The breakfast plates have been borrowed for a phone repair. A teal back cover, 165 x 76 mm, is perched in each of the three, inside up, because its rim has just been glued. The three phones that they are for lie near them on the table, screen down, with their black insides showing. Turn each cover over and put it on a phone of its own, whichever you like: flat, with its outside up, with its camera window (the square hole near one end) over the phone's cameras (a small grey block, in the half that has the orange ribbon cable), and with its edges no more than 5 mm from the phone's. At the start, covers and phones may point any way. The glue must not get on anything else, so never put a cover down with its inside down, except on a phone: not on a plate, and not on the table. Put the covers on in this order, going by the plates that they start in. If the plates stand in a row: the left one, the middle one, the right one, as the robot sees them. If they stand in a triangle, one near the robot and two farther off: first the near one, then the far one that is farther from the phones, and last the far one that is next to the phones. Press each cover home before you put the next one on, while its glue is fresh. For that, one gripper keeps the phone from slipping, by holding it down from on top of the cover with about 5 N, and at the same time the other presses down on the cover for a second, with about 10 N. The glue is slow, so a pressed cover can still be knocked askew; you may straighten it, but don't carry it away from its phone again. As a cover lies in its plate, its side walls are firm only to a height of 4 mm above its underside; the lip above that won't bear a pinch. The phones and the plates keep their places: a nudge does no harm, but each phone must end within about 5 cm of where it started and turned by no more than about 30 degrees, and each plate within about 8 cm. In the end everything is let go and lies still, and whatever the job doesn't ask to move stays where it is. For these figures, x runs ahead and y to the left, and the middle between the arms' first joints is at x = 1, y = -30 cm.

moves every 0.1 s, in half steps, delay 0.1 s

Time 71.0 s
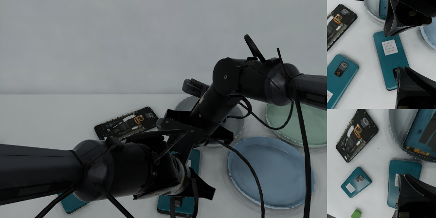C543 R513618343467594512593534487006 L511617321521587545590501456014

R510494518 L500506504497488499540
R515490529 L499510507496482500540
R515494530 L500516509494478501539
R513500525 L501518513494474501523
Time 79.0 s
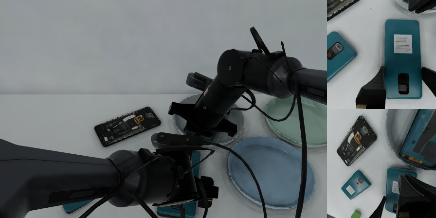C543 R516617347468594512593534487006 L510626322509590543598499483076

L498502496
L498504496
L497504499
hold
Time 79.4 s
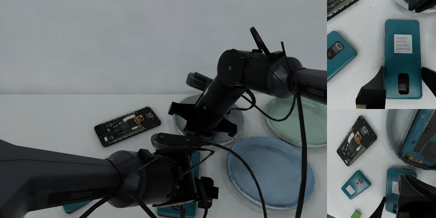C543 R516617347468594512593534487006 L510626321509590543598499483076

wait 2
L497502497
L497502497
L498504496
hold
L502502499
L500504500
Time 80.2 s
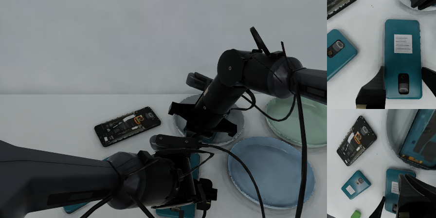C543 R516617347468594512593534487006 L509626321508590543599499483076

L500504500
L500504500
L499504498
L499504498
L500504500
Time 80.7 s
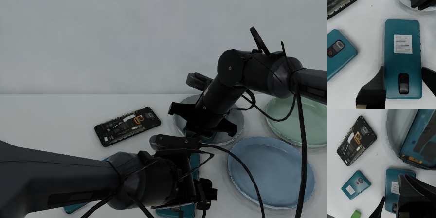C543 R516617347468594512593534487006 L509626321508590543599499483076

L500504500
L500504500
L499504498
L499504498
L502504499
L500504500
L500504500
L500504500
L502504499
L504504498
L504504498
L504504498
L504504498
L504504498
L504504498
L502504499
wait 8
R498500496 L501502502500500500514
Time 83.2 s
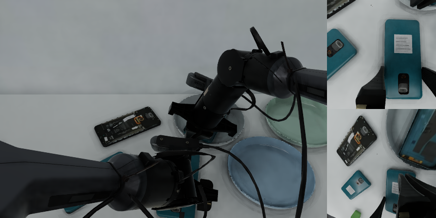C543 R516617347468594512593534487006 L510626320508590543599499483076

R496502495 L501502502498500501514
R492504491 L501500502500500500510
R486506484 L501496502
R485508480 L501478502
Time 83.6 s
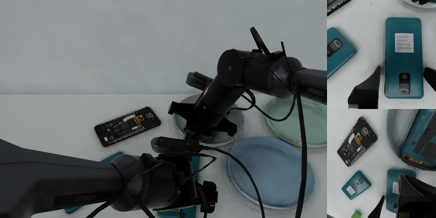C543 R516617348467594513593534487006 L510628320508590543599500483089

R483508477 L501462502
R484506479 L503454501501504497500
R487506480 L504450500503506497500
R490506482 L505460502505512496460
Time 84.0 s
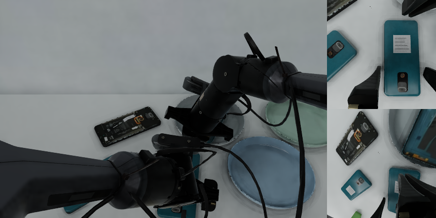C543 R514619345467594512593534486006 L510625320508590543598500481089

R491508484 L505472502505516498460
R492508486 L504480500505520498460
R492510486 L504486498505522498460
R494508487 L506486499507522495465
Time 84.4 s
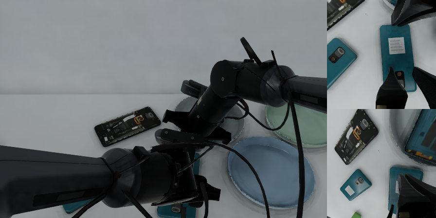C543 R513620344468594512593534487006 L511622320511589543596501473034

R495508489 L507486501508524494482
R495518489 L505484502508524494500
R495528489 L505484502509524496500
R497536488 L503496503507516497500
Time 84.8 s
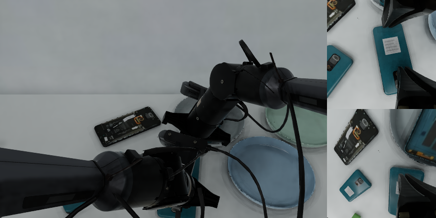C543 R512621345467594513593534487006 L512623319518588543592500461007

R497538488 L502508504505510496500
R497532484495498498500 L500516504503504497500
R498526481493498499500 L499522503
R502532475489498496500 L492524497498500501500
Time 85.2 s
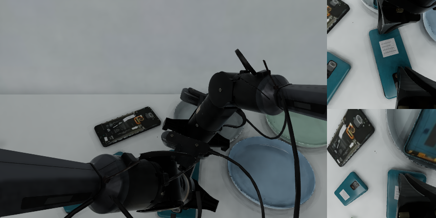C543 R513625344468594513593534487006 L513624320521587545590501456007

R506546469486496493500 L485524491497500503500
R508546468486496493500 L473540483491498508500
R508546468486498493500 L458564475487496515500
R507548466486498493500 L457564473487496515500
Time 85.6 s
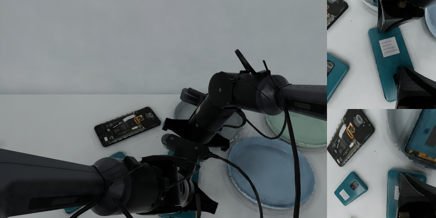C543 R513625344468594513593534487006 L513625320521587545589501455007

R509550466486498493500 L460562474487496515500
R508548468486498493500 L460562474487496515500
R508544468486498493500 L460562474485496515500
R506542469486498493500 L460562474487496515500
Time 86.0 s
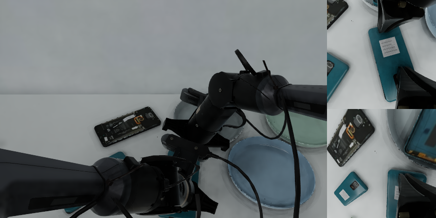C543 R513625344468594513593534487006 L513625320522587545590501456006

R507540471487498495500 L461560476487496515500
R506544469486498493500 L461558476487496515500
R508546468486498493500 L464556477489496514500
R507548466486496493500 L460560474487496515500
R509550466486498493500 L458562475488496516500
R508546468486498493500 L457562473486496517500
R508544468486498493500 L457564473486496517500
R506542469486498493500 L458562475486496517500
R506540469487498495500 L461560476487496515500
R506544469487498495500 L477530488494498507500
R508546468486498493500 L496498500499500498500
R501526478492498497500 L496486500
R494506487496498500500 L496472502500500500500
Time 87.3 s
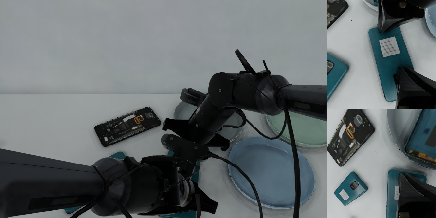C543 R513625344468594513593534487006 L513625320522587545590501456006

R494494487 L489452494
R494480487496498502500 L483432490
R500460480 L485440491
R506440473 L490464493
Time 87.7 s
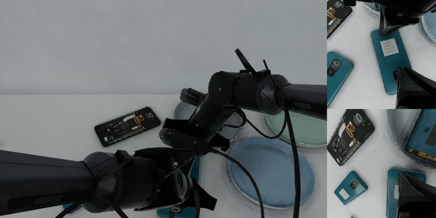C543 R513625344468594512593533487006 L512620319521587545590501456006

R505450476 L493484494
R504472479 L493490494
R501496482 L494490496
R501504482495500498500 L494490496
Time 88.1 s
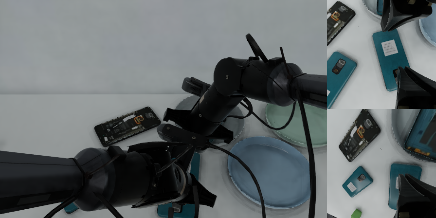C543 R513617343466593514593535488006 L511618319521587545590501456006

R501504482 L496490495
R502502484 L496490495
R501502487 L494490496
R501500487 L496490495
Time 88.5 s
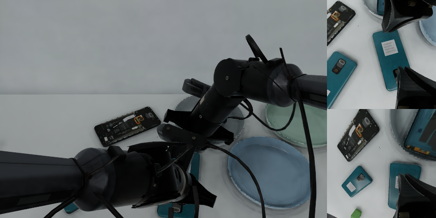C543 R513618342467593513593535487006 L511618319521587545590501456006

R501500487 L496490495
R501500487 L494490496
R499500487 L494490496
R499500487 L494490496
R500500489 L496490495
R501500488 L494490496
R500500489 L497492497
R500500491 L497494497
R499500492 L497494497
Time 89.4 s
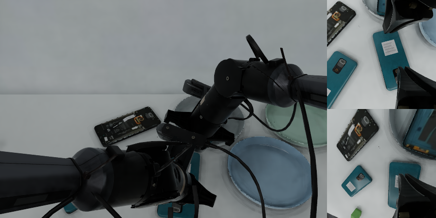C543 R513618342467594513593535487006 L511617319521587545590501456006

R499500494 L497494497
R499500494 L497494497
R499500494 L497496497
R499500494 L497498499
R499500494
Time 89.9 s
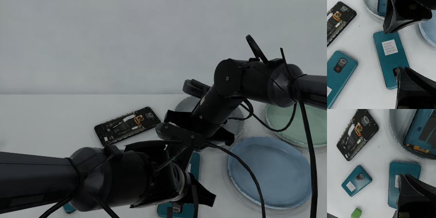C543 R513618342467594512593535487006 L511617319521587545590501456006

R499500494
hold
hold
hold
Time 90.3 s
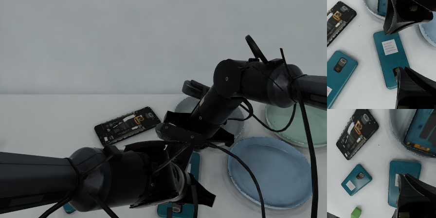C543 R513618341467594512593534487006 L511617318521587545590501456006

hold
R505490502502502495500 L490484493499500498500
R511478504505506491500 L484472488
R524464520515516480500 L455446478492492486500
R536452537527526471500 L433428472483484477500
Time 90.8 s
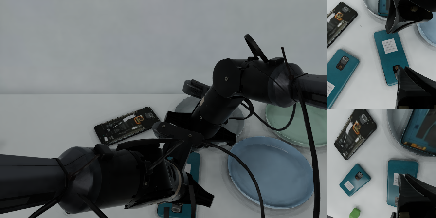C543 R515616341471595513594531486006 L509614317523587544590499456006

R542460560538536462540 L417420471475476467540
R543472573545540458540 L415420472472474462540
R544484581548544455540 L418428473472474462540
R545494583549544452540 L423432475473476464540
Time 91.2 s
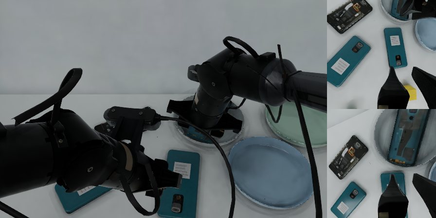C543 R521611349496594535595514473045 L496600312533587537593478470046

R541506574541538460540 L445448478479484472540
R534512564534532468531 L464460483484490479530
R525518548523520479515 L483480490493494488514
R518524536516514486505 L492492497495498493500
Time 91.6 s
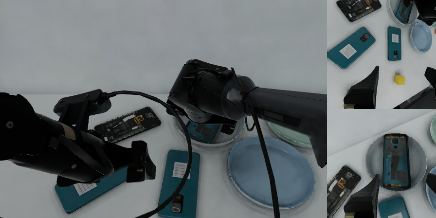C543 R527612360524582553590502457097 L487591309543585532590461482097

R510522524509508492500
R506516519507506495500
R504508514
R502504510
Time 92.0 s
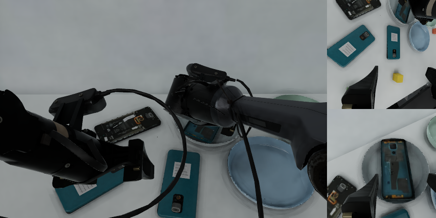C543 R529615363530577556588499453099 L486591308545584530589459483099

R502502505
R502502505
R502504505
R502504505
